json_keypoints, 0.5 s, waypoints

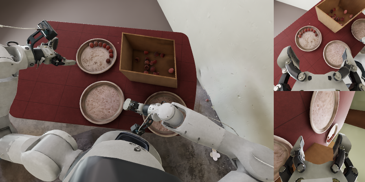R 291 121 117, -8 76 -65, -7 64 76, 89. L 355 446 329, 73 -32 -61, -39 -92 1, 126. Camera 151 17 899, 29 14 -95, 44 -90 0
{"right": {"points": [299.9, 30.5, 195.1, 294.9, 86.3, 75.9, 286.8, 156.5, 158.8]}, "left": {"points": [267.3, 483.8, 402.2, 326.3, 378.6, 330.1, 383.3, 513.2, 328.7]}}

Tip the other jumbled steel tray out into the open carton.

{"done": true}
